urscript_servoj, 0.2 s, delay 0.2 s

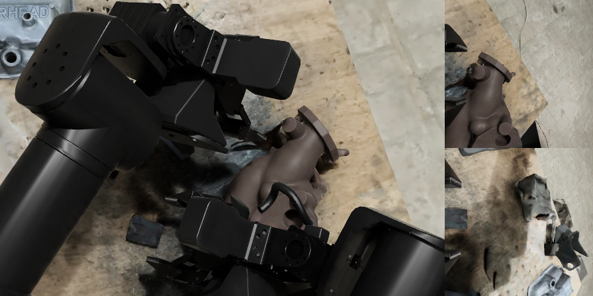R joints 4 -15 60 -114 5 49 15, 216 154 78, 23 70 -68, 95 -31 0, 67. L joints -10 27 -33 -100 -21 9 -80, 355 37 129, -15 -66 -74, -93 34 -12, 53. Camera 151 180 851, 21 -13 -97, -3 -99 12
servoj([0.0750, -0.2692, 1.0505, -1.9815, 0.0819, 0.8622, 0.2581]) # right
rq_move(91) # right
servoj([-0.1662, 0.4773, -0.5695, -1.7448, -0.3614, 0.1541, -1.3900]) # left
rq_move(125) # left

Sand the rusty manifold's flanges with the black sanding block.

servoj([0.0609, -0.2511, 1.0597, -1.9311, 0.0773, 0.8333, 0.2516]) # right
rq_move(94) # right
servoj([-0.1669, 0.4599, -0.5882, -1.7435, -0.3799, 0.1625, -1.3779]) # left
rq_move(122) # left
